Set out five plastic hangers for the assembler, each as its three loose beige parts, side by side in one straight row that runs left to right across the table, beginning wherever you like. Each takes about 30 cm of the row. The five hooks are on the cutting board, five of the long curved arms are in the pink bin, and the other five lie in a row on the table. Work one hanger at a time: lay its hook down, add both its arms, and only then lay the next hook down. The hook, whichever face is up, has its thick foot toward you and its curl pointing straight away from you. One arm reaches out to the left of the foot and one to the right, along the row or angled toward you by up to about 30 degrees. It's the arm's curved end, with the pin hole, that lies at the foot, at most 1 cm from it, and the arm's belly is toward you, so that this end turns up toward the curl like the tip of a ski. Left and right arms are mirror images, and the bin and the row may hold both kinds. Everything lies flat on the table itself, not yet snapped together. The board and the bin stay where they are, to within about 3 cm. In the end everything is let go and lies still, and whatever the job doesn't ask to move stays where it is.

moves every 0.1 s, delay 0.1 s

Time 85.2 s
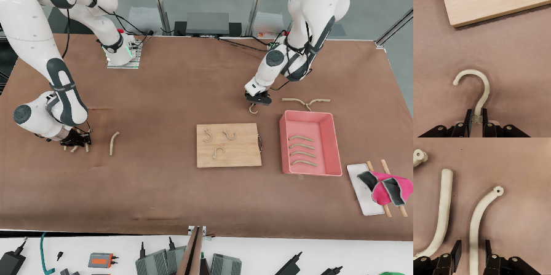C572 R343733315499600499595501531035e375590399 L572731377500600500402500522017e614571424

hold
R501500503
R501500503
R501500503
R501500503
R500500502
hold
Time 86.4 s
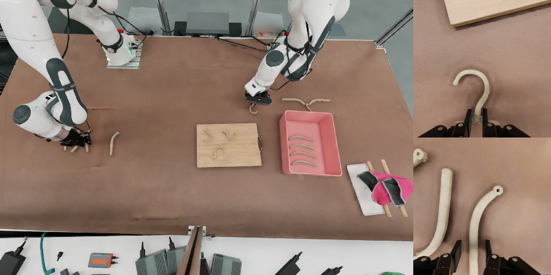C572 R343733315500600500595500531035e375590399 L572731377500600500402500521017e614571424

R500499500500500500466 L500498500500499500530
R500499500500500500481 L500497500500500500519
R500496500500500500488 L500494500500500500506
R500494500500500500488 L500492500
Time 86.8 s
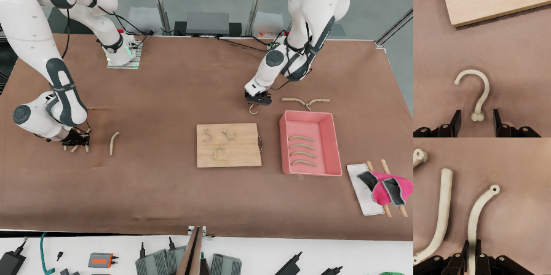C572 R343733315500600500595500531012e375590399 L572731377500600500402500521047e614571425

R502487501500499500488 L504486498500502500500
R504480502500498500490 L507481495500504500500
R511473505500493500490 L514476490500509501500
R518467508500488500490 L520472485500513501500
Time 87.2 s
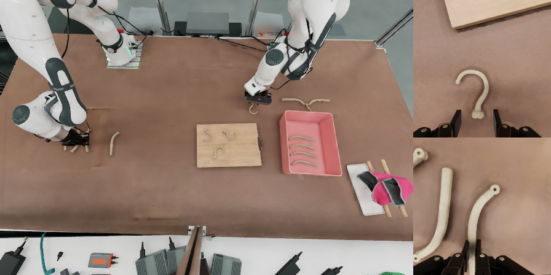C572 R343732315500600500595500532012e375589400 L572729376501600500403501523047e615570427

R527468513501483501490 L527469481500517501488
R532471519501479502490 L531466478500519501488
R529478522501481502490 L527470481500518502489
R530485525501480502490 L527470481500519502500
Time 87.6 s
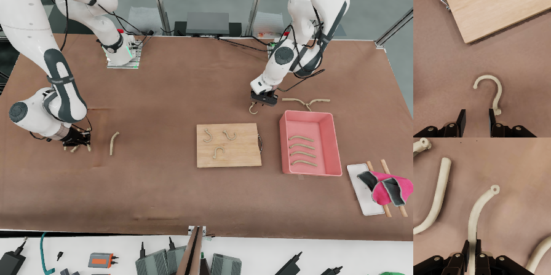C572 R351726314502600500589499545012e376586403 L579721370502600500408501538035e618567434

R530490526500479502490 L528470480500520502500
R527492524500481502490 L525474482500518502500
R529493522499480502490 L526472480500518502500
R530492521499478503490 L527471479501520502500
